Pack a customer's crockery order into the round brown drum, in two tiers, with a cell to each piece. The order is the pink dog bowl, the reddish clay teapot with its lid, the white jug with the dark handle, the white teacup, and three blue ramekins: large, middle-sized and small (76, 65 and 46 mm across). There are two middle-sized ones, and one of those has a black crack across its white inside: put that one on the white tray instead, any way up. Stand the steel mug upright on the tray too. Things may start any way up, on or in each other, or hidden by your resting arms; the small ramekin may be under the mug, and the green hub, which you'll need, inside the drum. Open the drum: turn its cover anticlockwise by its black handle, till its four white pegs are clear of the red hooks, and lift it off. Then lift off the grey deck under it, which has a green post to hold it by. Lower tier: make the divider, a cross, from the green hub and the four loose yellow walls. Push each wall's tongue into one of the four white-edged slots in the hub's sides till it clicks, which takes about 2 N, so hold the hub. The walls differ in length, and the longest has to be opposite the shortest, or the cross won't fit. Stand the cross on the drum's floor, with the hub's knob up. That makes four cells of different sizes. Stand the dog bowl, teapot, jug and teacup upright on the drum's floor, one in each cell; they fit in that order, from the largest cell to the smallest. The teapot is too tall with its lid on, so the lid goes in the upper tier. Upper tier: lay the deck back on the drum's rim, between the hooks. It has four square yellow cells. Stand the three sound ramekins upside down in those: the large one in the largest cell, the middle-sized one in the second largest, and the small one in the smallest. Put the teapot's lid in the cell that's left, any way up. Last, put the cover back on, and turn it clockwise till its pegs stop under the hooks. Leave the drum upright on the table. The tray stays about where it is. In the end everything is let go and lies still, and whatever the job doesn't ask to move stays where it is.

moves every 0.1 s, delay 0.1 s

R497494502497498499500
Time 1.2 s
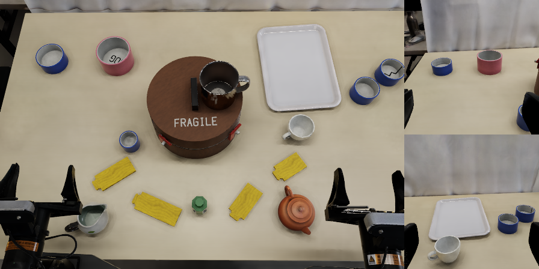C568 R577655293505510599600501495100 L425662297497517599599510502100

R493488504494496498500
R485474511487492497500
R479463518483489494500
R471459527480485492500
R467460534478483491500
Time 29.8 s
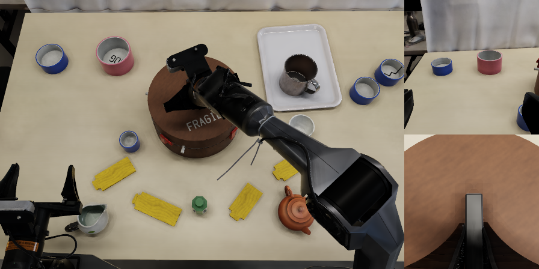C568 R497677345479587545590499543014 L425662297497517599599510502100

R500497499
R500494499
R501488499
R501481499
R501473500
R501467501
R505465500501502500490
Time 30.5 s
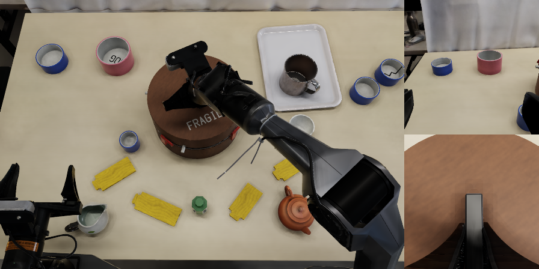C568 R497674345480587544590499543014 L425662297497517599599510502100

R509464500501503500490
R526467498502507501490
R542470497503511501490
R560477497503517502490
R570483498503520501490
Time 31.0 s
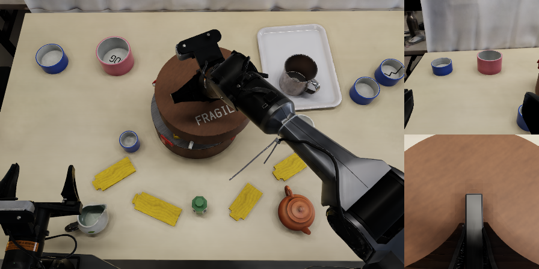C568 R506663342483587546593499537014 L425662297497517599599510502100

R575489501504523502490
R575491503506524502490
R574495504507526502490
R573499504507526502490
R573503503506527502490
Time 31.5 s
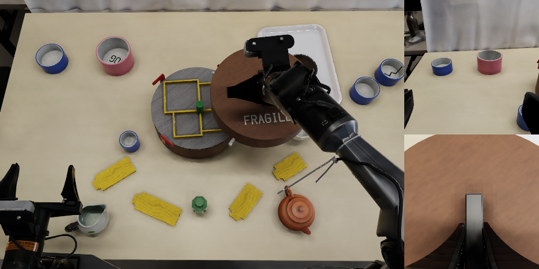C568 R536661340498586551600498506014 L425662297497517599599510502100

R573506501506527503490
R572508496506527503490
R571509492507527502490
R569509487507527502490
R568510483507527502490
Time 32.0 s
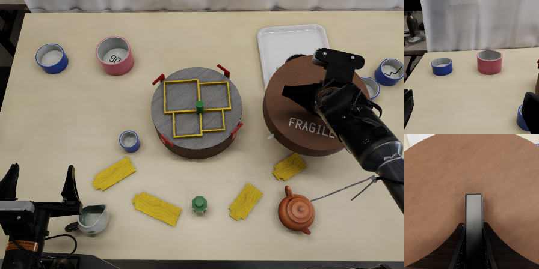C568 R566666335517584552595500469014 L425662297497517599599510502100

R566513479506527502490
R564516475506526502490
R559524474503526502490
R556531474501525502490
R549539478497523502490
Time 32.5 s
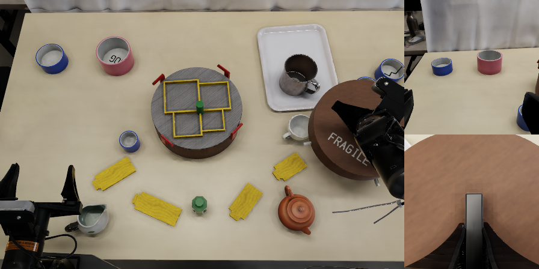C568 R592675323534582545577504436014 L425662297497517599599510502100

R544545481494521502490
R532540488493516502490
R522531494494512501490
R512516500497506500490
R507507502500503500490
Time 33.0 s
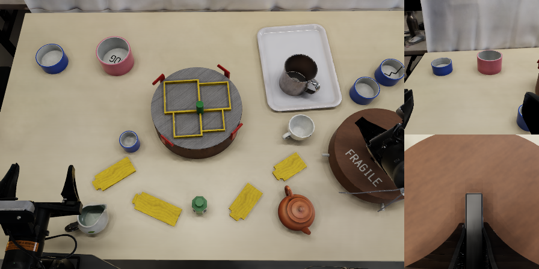C568 R606690316541587528559499419014 L425662297497517599599510502100

R504501504
R503500504
R503500502
R503500502
R502500502
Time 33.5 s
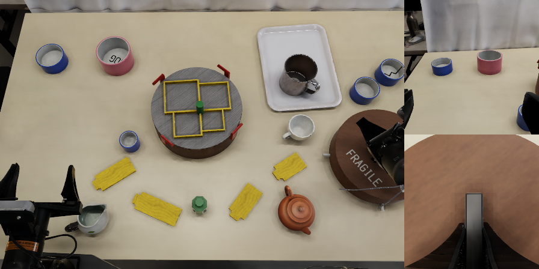C568 R607691316541587528558499418014 L425662297497517599599510502100

R501500502
R501500502
R500499502
R500499502
hold
